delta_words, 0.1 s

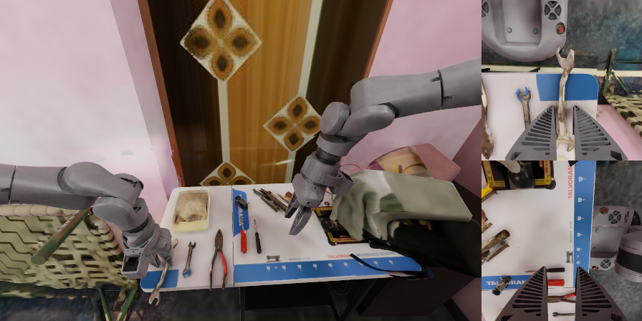R 153 485 397, -23 97 0, 1 0 -100, 55. L -249 613 345, 1 99 16, -100 2 -5, 33. Base. Camera 632, 0 54 84, 100 0 0

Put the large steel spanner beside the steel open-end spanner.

R right 0 tipaway 0 open 1 L left 2 up 3 away 5 tipaway 0 close 33 B500500500
